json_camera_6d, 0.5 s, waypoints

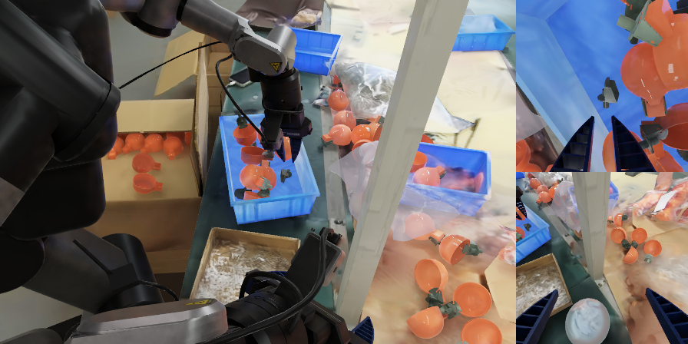R 90 170 581, 51 1 86, 78 41 -46, 102. L 77 -39 1107, 13 79 60, -94 -8 32, 19. Camera 774, 0 -74 -67
{"right": {"position": [0.090, 0.170, 0.581], "rotation": [0.363, -0.910, -0.201, 0.783, 0.415, -0.464], "gripper": 0.102}, "left": {"position": [0.077, -0.039, 1.107], "rotation": [-0.302, 0.605, -0.737, -0.944, -0.084, 0.319], "gripper": 0.019}}

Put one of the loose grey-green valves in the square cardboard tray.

{"right": {"position": [0.090, 0.170, 0.581], "rotation": [0.363, -0.910, -0.201, 0.783, 0.415, -0.464], "gripper": 0.102}, "left": {"position": [0.079, -0.010, 1.129], "rotation": [-0.302, 0.604, -0.737, -0.945, -0.086, 0.317], "gripper": 0.018}}
